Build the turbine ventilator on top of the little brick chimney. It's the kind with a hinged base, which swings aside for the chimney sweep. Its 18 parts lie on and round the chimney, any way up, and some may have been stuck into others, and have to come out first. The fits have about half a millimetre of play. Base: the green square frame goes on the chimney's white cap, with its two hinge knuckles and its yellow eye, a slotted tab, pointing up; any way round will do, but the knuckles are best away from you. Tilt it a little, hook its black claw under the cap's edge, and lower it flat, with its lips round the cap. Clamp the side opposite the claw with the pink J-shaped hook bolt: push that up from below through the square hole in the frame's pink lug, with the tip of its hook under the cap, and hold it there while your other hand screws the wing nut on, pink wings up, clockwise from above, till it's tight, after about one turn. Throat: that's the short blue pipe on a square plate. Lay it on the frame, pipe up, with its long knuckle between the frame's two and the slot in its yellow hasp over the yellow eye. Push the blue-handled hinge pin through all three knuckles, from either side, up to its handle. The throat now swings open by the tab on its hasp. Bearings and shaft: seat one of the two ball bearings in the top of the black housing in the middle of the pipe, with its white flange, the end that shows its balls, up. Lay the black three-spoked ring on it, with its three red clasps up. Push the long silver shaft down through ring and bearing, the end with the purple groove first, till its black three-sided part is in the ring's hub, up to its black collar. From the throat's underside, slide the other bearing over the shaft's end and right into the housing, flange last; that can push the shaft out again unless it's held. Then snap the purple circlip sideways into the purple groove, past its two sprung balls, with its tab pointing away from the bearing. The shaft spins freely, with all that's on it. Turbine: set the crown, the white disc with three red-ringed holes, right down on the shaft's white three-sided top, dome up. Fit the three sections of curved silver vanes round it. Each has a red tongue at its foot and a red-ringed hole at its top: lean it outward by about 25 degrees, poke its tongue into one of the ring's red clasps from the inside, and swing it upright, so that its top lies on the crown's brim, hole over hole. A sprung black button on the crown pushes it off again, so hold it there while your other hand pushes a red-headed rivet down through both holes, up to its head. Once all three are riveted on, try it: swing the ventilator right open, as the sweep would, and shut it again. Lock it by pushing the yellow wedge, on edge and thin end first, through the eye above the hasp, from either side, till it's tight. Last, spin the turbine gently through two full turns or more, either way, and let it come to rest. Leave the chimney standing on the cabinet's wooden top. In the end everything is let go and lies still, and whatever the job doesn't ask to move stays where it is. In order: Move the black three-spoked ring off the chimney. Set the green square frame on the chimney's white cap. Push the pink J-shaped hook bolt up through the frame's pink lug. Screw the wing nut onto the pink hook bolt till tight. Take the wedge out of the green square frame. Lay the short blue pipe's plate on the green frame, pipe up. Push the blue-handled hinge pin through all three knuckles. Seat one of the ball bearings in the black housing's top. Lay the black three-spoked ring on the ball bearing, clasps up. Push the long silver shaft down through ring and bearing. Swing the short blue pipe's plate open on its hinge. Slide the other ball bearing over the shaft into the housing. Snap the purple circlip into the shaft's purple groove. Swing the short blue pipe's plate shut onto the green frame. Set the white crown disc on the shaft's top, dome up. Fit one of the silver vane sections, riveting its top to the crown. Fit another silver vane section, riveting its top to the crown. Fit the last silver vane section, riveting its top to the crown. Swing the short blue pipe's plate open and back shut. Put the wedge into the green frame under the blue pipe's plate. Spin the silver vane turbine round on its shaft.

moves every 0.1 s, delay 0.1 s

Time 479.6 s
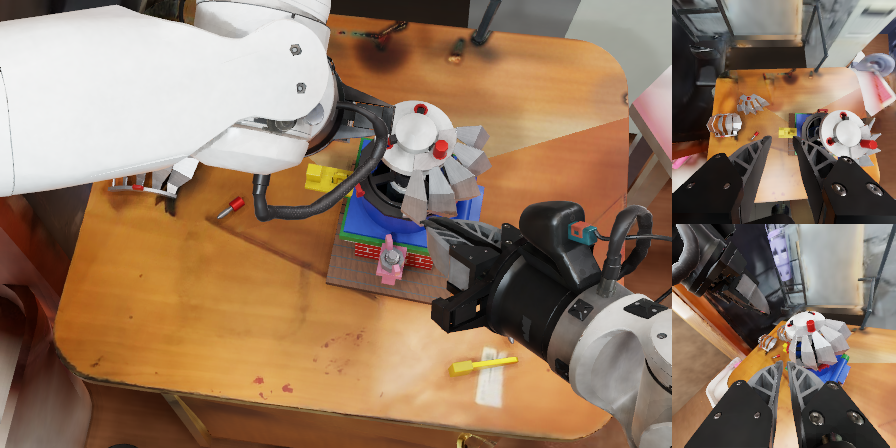C567 R518677324442547567582534547008e618615246 L494675347513591540597496476028e421588290

L493510500500505500500
L492511500500506500500
L489513500500505501500
L490513502501505500500
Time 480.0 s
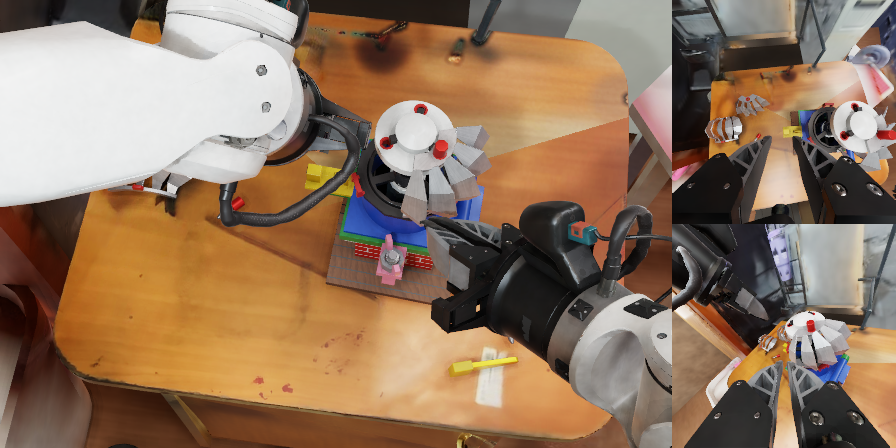C567 R518677324442547567582534547008e618615246 L491678348516591539595497469028e418589288

L490513501501506500500
L488513501500506501500
L493509500500503500500
L494509500500503500500
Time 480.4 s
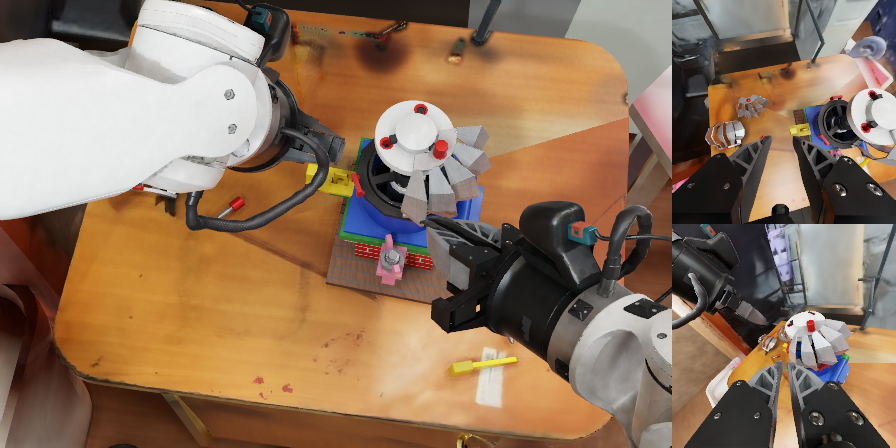C567 R518677324442547567582534547008e618615246 L487683349519590539593497462028e416591287

L494512500500505500500
L490515501500505500500
L490515501500505500500
L490514500500504501500
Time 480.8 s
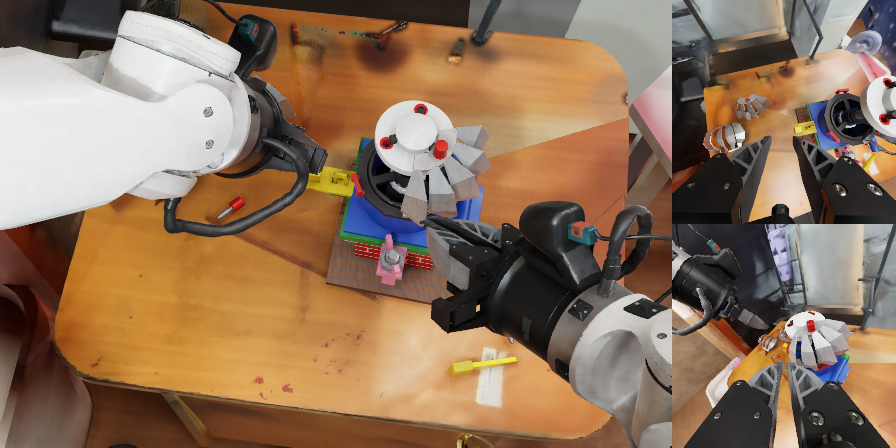C567 R518677324442547567582534547008e618615246 L485686349522590538590497456028e414592286

L491514500501505501500
L492513500501505500500
L491514500500504500500
L492514501500504500500
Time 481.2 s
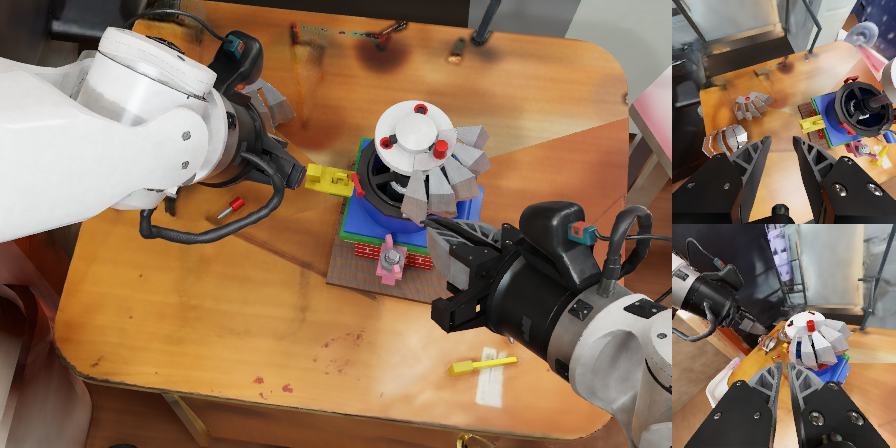C567 R518677324442547567582534547008e618615246 L482692350525589538586497449028e413594285

L492515501500504500500
L492515501500504500500
L492515501500504500500
L492515500501504501500
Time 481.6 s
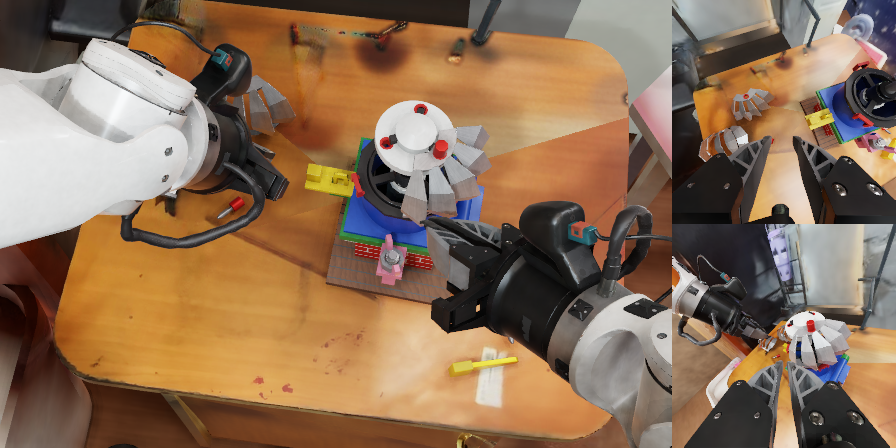C567 R518677324442547567582534547008e618615246 L479697351528589537582497443028e413595285

L492515500501504501500
L496511499500503500500
L496511500500503500500
L496513500500504500500
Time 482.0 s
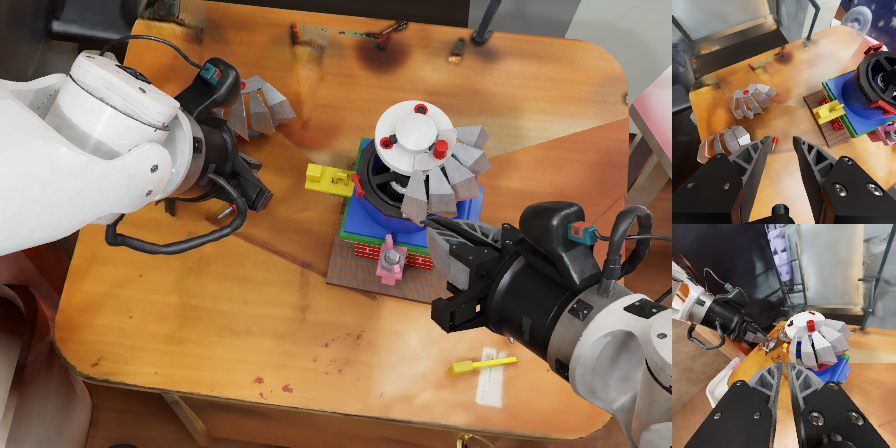C567 R518677324442547567582534547008e618615246 L477701351530588537579498439028e413597285

L494516500500504500500
L494516500500504500500
L494516499500504501500
L494515500500504501500
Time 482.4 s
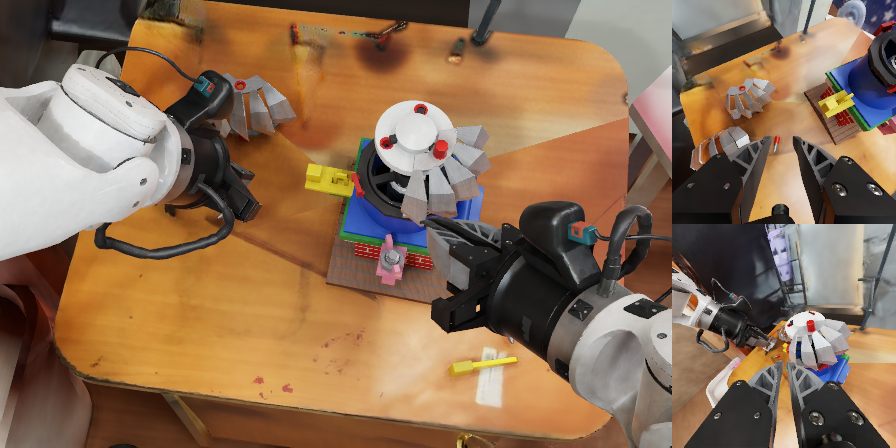C567 R518677324442547567582534547008e618615246 L476707351532588535576498435028e414599285

L495514500500504500500
L495512500501503500500
L496511499500503500500
L498511499500503500500
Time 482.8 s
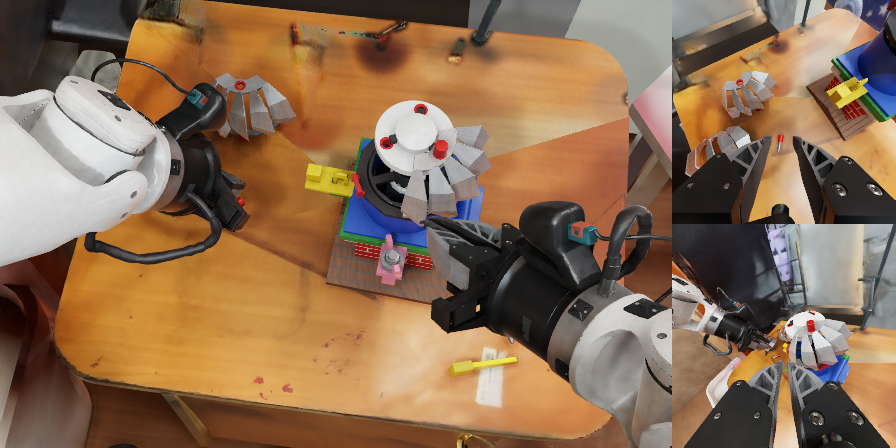C567 R518677324442547567582534547008e618615246 L474712352534587534572498431028e415601286

L497511500500503501500
L497510498
L497509500500502500500
L498508499
